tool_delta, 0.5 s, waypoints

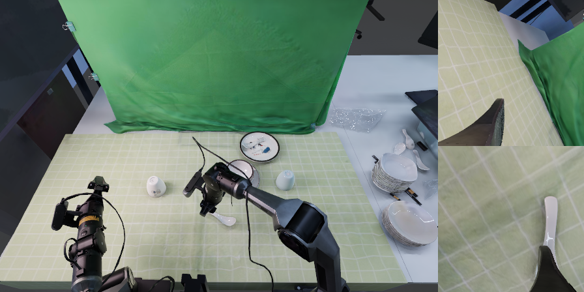R -31 778 372, -9 99 8, 48 -3 88, 41. L -398 662 356, -35 34 87, 43 -77 47, 98. Camera 875, -1 77 64, 100 1 0

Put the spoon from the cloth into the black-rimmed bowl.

R478502505502491500499 L500500500500500500501
